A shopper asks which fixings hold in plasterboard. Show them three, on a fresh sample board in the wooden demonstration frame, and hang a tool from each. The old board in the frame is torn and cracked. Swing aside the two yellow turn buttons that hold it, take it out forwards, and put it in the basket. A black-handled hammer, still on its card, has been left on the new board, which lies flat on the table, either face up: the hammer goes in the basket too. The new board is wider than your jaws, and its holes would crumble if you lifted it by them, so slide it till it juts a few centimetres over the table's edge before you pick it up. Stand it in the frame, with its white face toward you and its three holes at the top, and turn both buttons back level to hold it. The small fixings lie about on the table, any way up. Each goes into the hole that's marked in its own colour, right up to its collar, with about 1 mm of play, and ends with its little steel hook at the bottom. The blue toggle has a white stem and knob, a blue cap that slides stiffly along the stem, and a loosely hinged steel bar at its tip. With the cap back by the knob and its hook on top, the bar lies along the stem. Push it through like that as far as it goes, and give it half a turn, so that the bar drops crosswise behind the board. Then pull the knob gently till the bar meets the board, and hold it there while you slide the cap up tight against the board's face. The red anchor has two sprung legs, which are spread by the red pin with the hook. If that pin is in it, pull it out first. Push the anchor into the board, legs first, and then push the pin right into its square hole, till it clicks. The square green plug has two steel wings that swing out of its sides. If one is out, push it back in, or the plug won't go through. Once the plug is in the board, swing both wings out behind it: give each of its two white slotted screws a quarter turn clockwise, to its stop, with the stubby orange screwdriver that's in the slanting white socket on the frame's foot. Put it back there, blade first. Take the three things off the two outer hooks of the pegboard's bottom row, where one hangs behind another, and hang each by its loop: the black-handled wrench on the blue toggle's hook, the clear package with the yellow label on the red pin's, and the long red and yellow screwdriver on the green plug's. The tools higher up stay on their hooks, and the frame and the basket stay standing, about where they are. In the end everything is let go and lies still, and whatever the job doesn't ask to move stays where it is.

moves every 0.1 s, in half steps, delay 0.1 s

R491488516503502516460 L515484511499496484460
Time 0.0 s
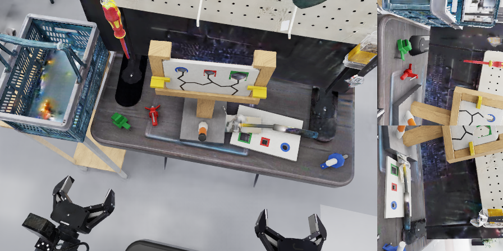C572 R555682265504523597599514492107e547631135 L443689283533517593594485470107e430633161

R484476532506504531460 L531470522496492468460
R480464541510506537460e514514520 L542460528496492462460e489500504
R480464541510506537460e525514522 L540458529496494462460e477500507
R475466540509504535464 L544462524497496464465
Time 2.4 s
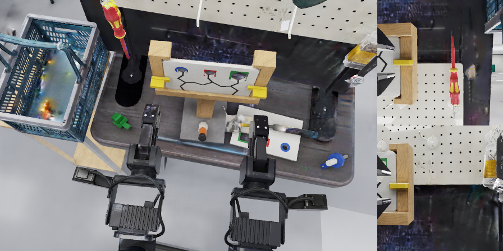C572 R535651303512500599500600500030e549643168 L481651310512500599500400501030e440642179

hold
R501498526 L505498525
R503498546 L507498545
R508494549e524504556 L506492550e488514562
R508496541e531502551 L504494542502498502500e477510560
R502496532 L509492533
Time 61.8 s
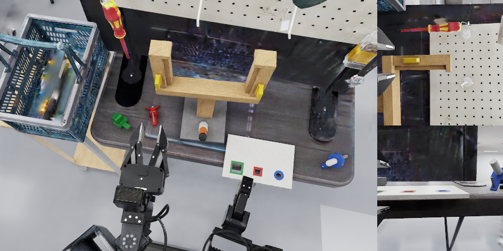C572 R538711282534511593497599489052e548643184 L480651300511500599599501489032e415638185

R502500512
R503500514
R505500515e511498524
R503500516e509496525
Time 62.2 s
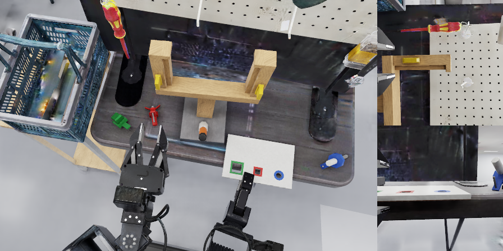C572 R539711285535512593497599489052e548643187 L480651300511500599599501489032e415638185

R505496515
R503498505
R502502502
R502502500500500500460
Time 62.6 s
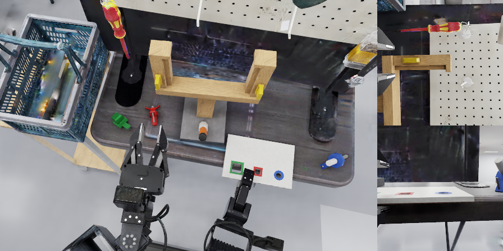C572 R539711287534511593497599489052e549643190 L480651300511500599599501489032e415638185

R502500500500500500460
R500500500500500500460
R502500500500500500478
R502500500500500500492
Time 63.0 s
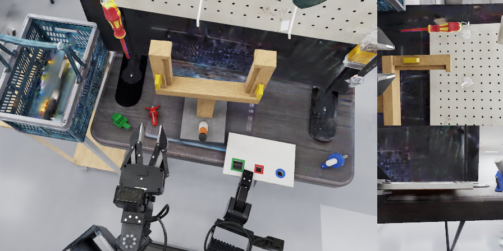C572 R539711287534511593497599489008e549643190 L480651300511500599599501489032e415638185

R500500500500500500492
R500500500500500500492
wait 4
R500474482
R498448462
R489438445499490494492
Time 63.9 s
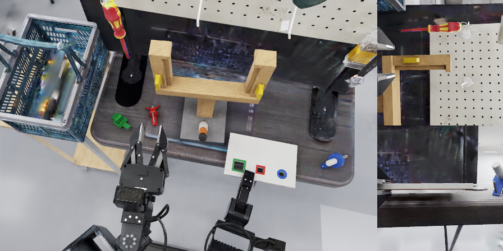C572 R540707285535511593498599489008e553643187 L480651300511500599599501489032e415638185

R478438443497482486492
R476452454498476480492
R473464467498470478492
R478470474497470476492
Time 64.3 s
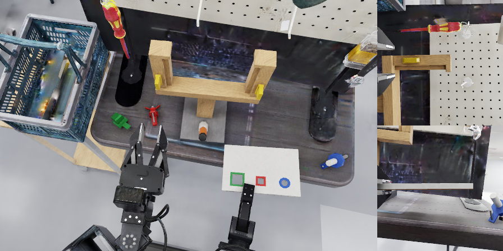C572 R537697276526510596508599487008e564643179 L480651300511500599599501489032e415638185

R479470478497470476492
R480470482497470476492
R483470487499470474492
R482470491499470474492e554478516
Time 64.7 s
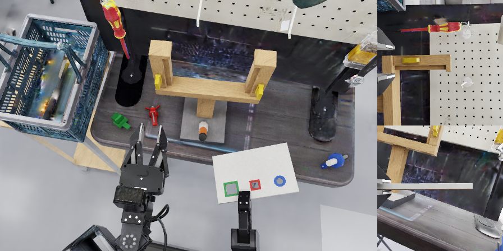C572 R533691270504511599531594489008e578639182 L480651300511500599599501489032e415638185

R483470495497470476492e555474511
R491476496495472476492
R490470502499472476492
R489468508499470476492
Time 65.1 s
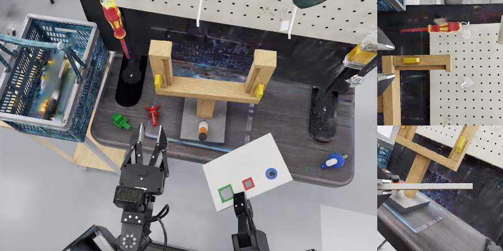C572 R529685269485514598549587495008e590633187 L480651300511500599599501489032e415638185

R488470511497470474492
R493468514499472474492e555454519
R491468516499472476492e552452516
R498468521497474476492
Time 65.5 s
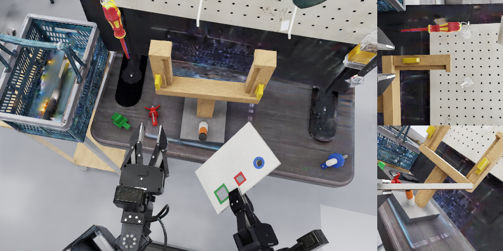C572 R526680271467522592565576505008e601624193 L480651300511500599599501489032e415638185

R494464522500472478492
R494464522500472478492
R494466520499472476492
R494462522499472476492
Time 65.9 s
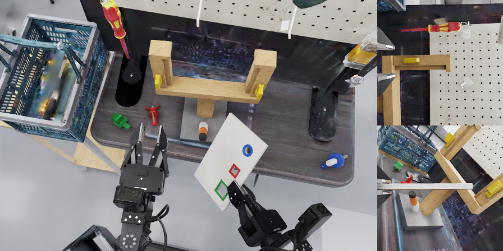C572 R524675274453531583575564518008e610613198 L480651300511500599599501489032e415638185

R494464522499474476492
R495462524499474476492
R492464522499472476492
R493462524499472476492
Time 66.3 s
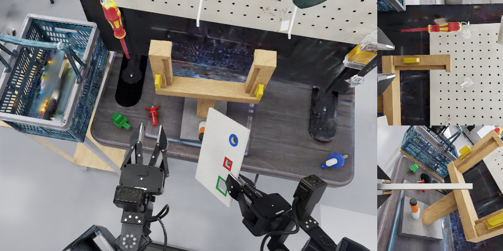C572 R522670277444543571580550533008e616601204 L480651300511500599599501489032e415638185

R492464522499472476492
R495462524500472478492e507458523
R493462524500472478492e501460526
R493458528502474477492
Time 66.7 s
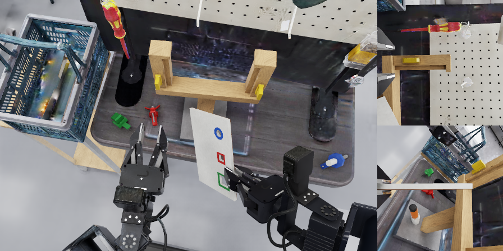C572 R520666279439554558579539547008e617593209 L480651300511500599599501489032e415638185

R489458527501472475492
R491460526499472476492
R491462528500472478492
R492462532502472477492
